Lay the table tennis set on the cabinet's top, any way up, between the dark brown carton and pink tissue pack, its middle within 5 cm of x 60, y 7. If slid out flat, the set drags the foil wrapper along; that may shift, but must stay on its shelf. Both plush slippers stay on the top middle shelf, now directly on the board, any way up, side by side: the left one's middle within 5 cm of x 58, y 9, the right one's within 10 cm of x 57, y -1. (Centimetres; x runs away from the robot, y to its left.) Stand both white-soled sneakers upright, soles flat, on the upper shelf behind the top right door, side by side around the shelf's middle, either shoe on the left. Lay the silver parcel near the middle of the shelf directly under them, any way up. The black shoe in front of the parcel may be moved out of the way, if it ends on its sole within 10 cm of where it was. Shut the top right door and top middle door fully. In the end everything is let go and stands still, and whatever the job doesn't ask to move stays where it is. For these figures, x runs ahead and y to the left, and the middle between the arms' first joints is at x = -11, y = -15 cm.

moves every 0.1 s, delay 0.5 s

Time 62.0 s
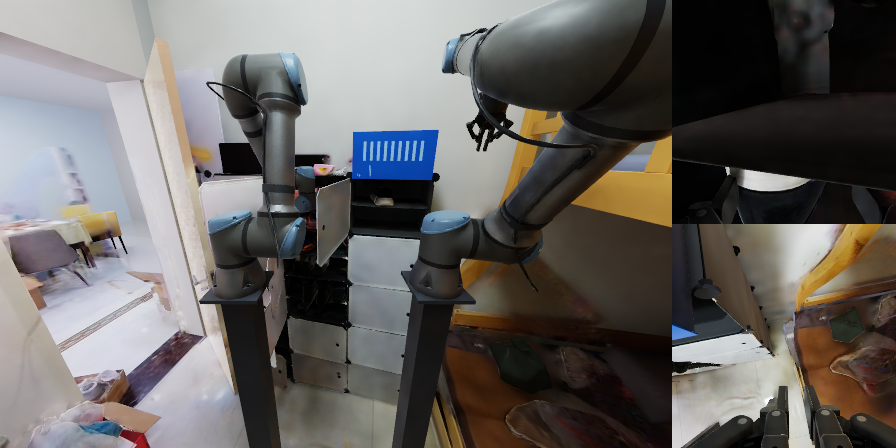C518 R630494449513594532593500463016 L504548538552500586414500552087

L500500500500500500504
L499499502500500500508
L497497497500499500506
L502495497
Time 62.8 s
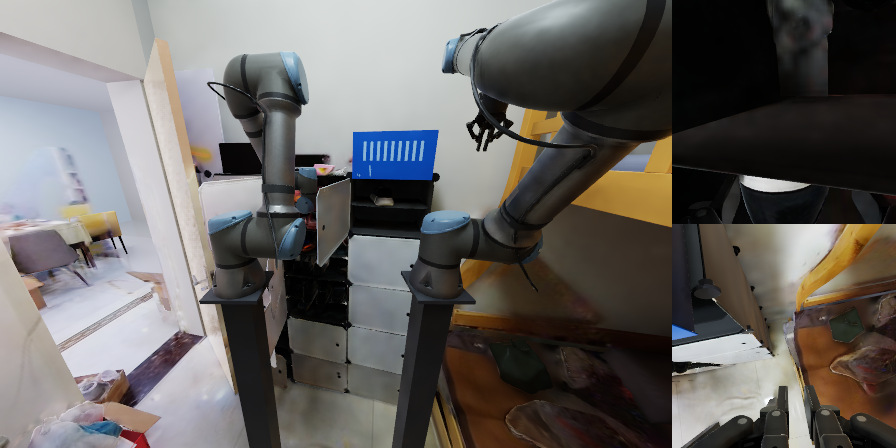C518 R630494449513594532593500463016 L504549538549501587413500549086

hold
L501499500
L501499500500501500500
L502498500
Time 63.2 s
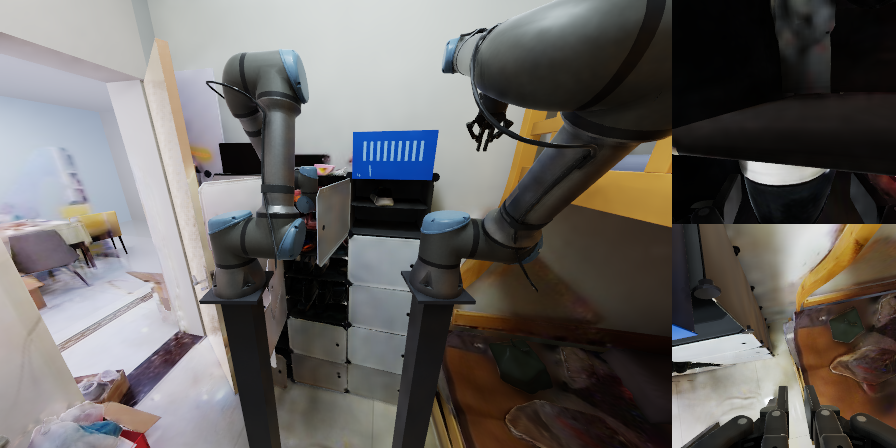C518 R630494449513594532593500463016 L505548536549501587413500549085

L502498501500502500500
L503498501
L503498500501502500500
L502499500
L502499501
L501501502
L502501503499501500500
L502501502
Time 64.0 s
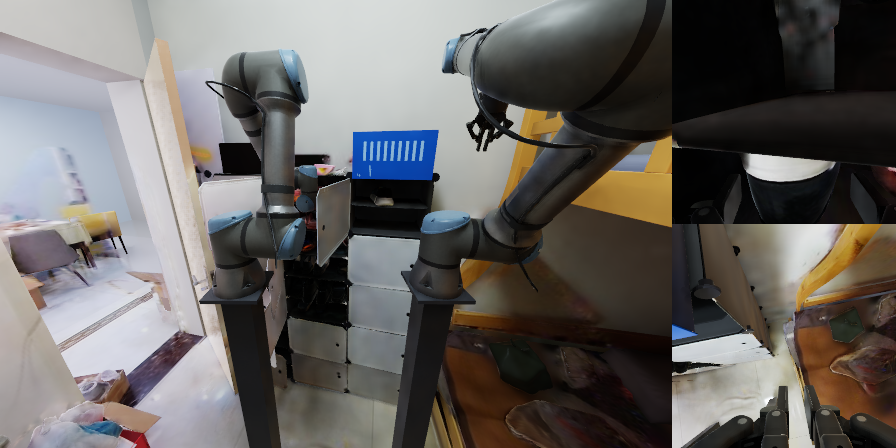C518 R630494449513594532593500463016 L505547537550500587413500550085

L502500503
L501501502
L501501502
L501501502
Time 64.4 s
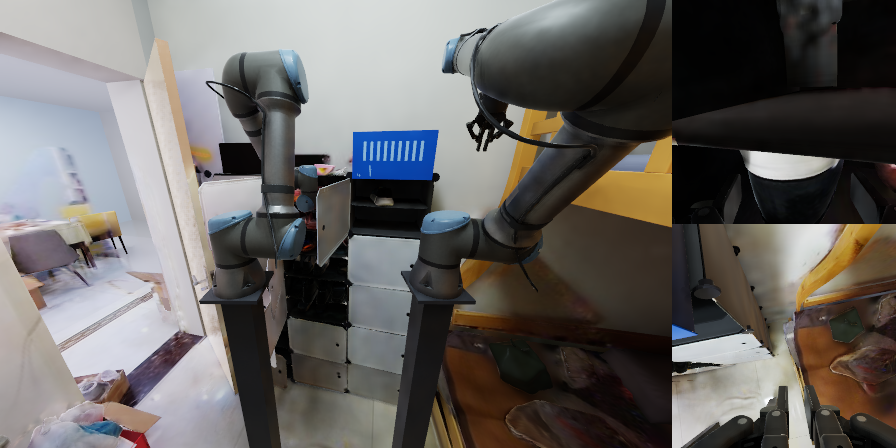C518 R630494449513594532593500463016 L506546537551500586414500551085

L501501503
L501501503
L501502503
L501501503
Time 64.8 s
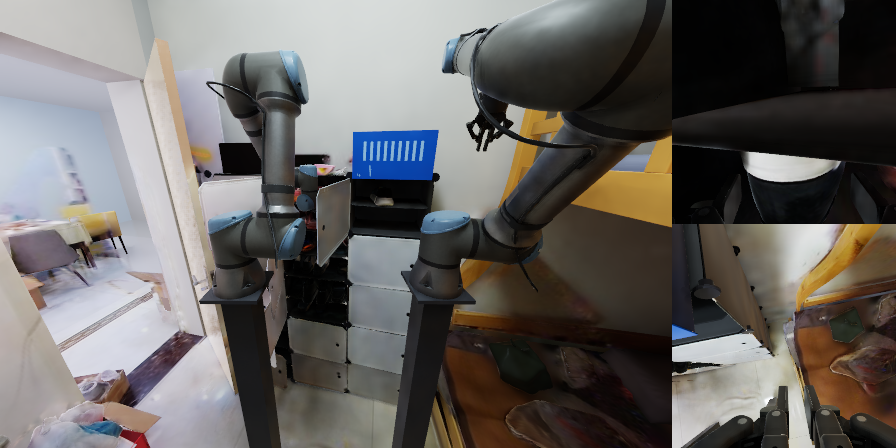C518 R630494449513594532593500463016 L506546538552500586414500552085

L501501503
L501501503
L501501503
L501502503
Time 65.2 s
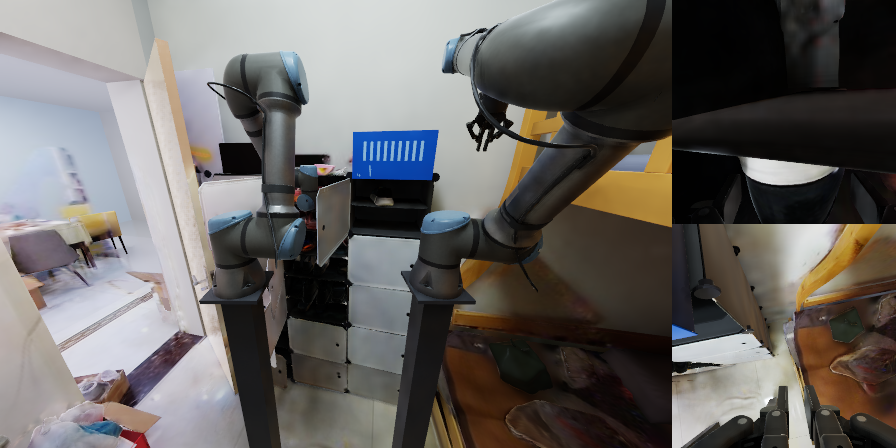C518 R630494449513594532593500463016 L507546538552500586414500552085

L501501503
L501502503
L501501503
L501501502
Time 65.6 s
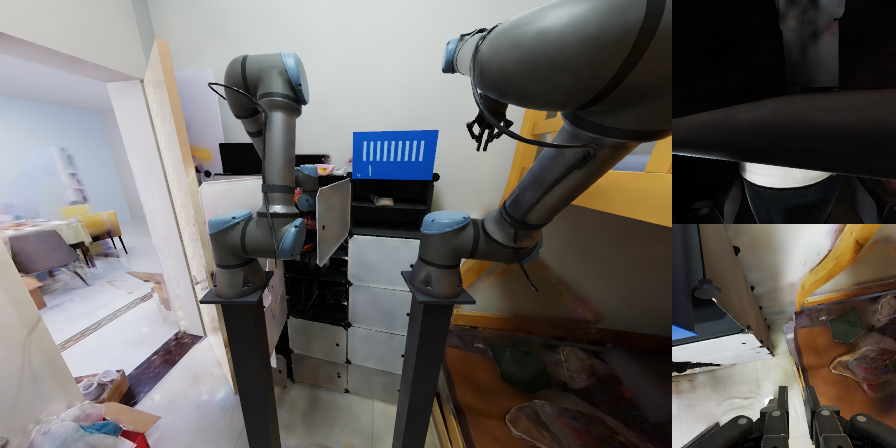C518 R630494449513594532593500463016 L507546539552500586414500552085

L501501503
L501501503
L501502503
L501501503
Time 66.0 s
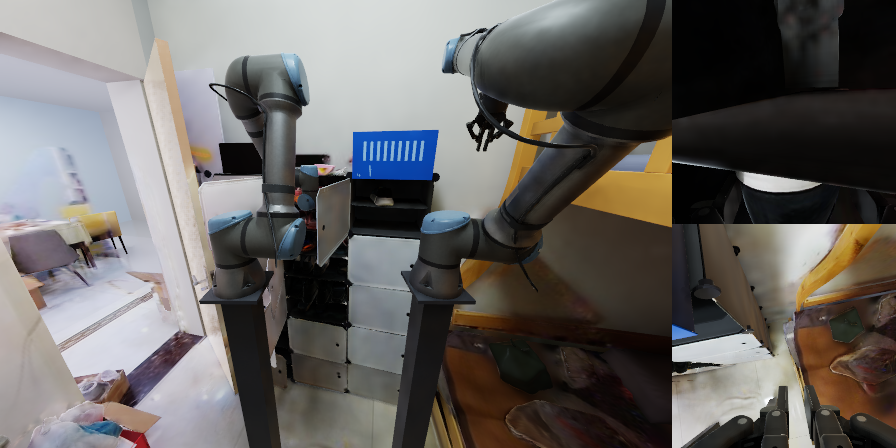C518 R630494449513594532593500463016 L507546540552500586414500552085

L501502503
L501501503
L501502502
hold
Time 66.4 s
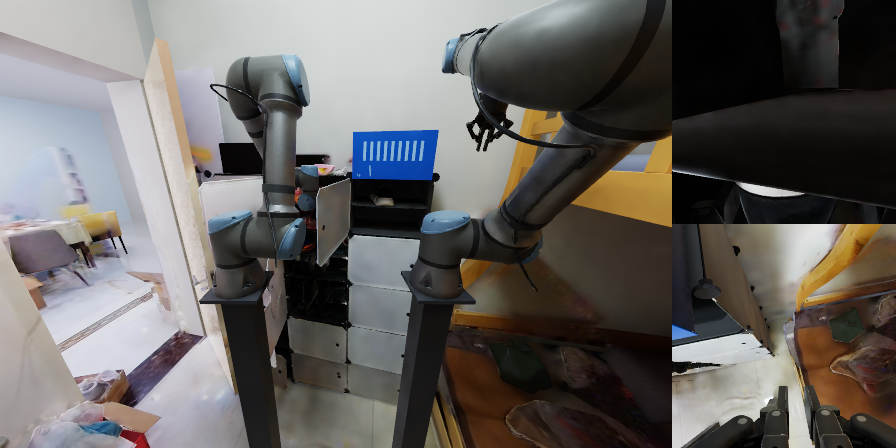C518 R630494449513594532593500463016 L507546541552500586414500552085

hold
hold
hold
L496500502500498500500
